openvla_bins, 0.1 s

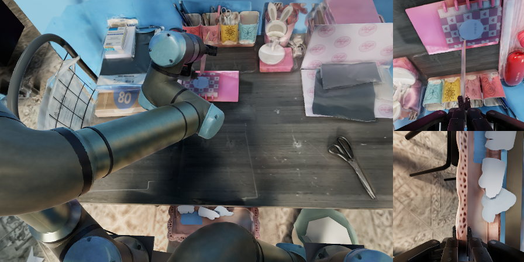R 128 338 848, 6 -36 93, -5 -93 -36, 11. L 21 -270 858, 28 -30 91, -95 -22 22, 2. Camera 863, -10 -44 -89

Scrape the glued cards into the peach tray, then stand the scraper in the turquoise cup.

128 132 126 128 128 128 0 128 128 128 128 128 128 0
